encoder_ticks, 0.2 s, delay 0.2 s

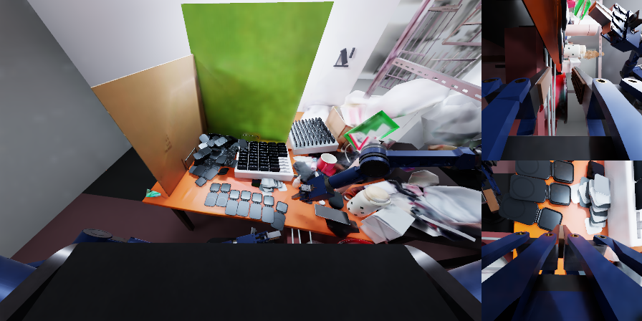R joints -23 11 -124 89 34 -27, 334 -259 87, 18 39 -90, 98 -18 12, 0. L joints 68 98 -60 -52 -42 -66, 191 -159 5, 22 -98 0, 0 0 100, 29. Torso joints 18. Base. Camera 21 -1 682, 68 1 -73, 1 -100 0
1787,2175,642,3056,2435,1738,0,2827,3168,1364,1460,1574,1297,29,18,0,0,2048

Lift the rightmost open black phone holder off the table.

1754,2350,753,2878,2420,1965,0,2827,3168,1364,1460,1574,1298,30,18,0,0,2048
